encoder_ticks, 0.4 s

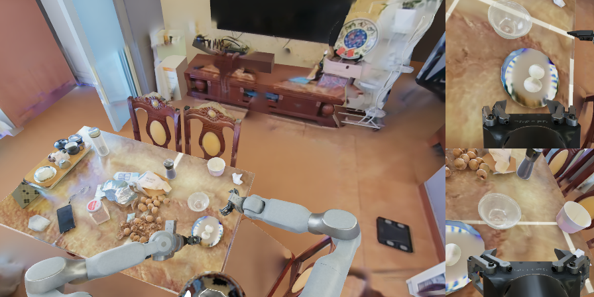R joints -157 -53 94 92 70 -25 6, 625 -55 130, 57 41 -72, 79 -51 34, 102. L joints -1 -28 65 -120 -126 16 -44, 433 99 97, 41 -35 -85, -15 -94 32, 74. Camera -50 -9 1263, 68 -4 -73, -4 -100 1
257,1445,3120,3097,2850,1768,2115,102,2041,1731,2792,680,609,2228,1546,74

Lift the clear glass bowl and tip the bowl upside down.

227,1277,3097,3045,2871,1777,2197,102,2041,1731,2792,680,609,2228,1546,75
